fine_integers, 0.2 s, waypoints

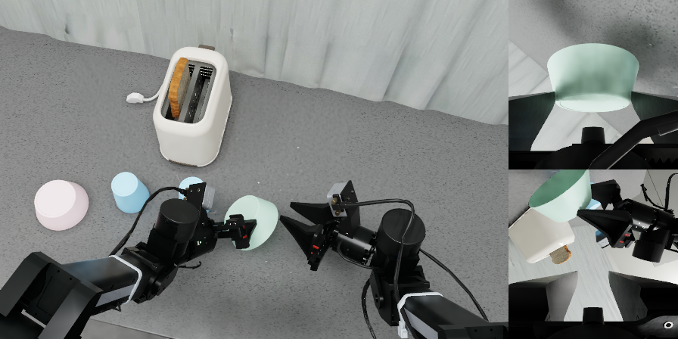R 332 -60 232, 39 91 -16, -78 42 46, 40. L 339 37 119, 52 -60 -61, 8 75 -66, 82. Camera 64 -4 991, 41 2 -91, 9 -100 2
33160,-6022,23150,-6238,17821,11822,3987,33864,3668,11947,-1582,24104,-9471,8239

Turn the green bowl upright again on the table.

33165,-6019,23147,-6236,17819,11818,4006,35482,3394,15064,-3232,23058,-11384,7234
